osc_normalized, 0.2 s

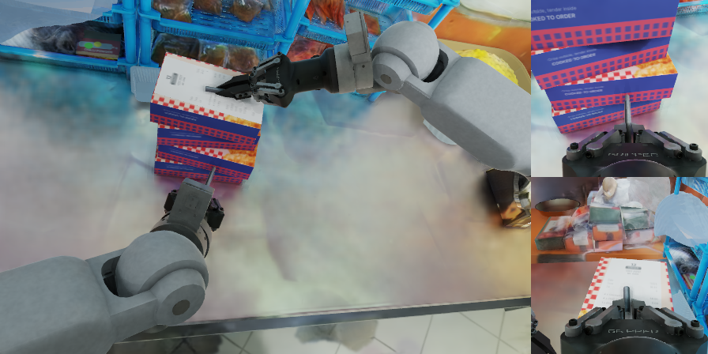R 549 101 215, 9 87 -49, 100 -9 1, 9. L 432 114 78, 68 -28 -67, -39 -92 -1, 7. Camera 130 210 714, 44 -29 -85, -11 -96 27

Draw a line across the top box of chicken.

[-0.001, -0.002, 0.001, 0.000, 0.000, 0.000, 1.00, -0.031, -0.107, 0.001, 0.000, 0.000, 0.000, 1.00]
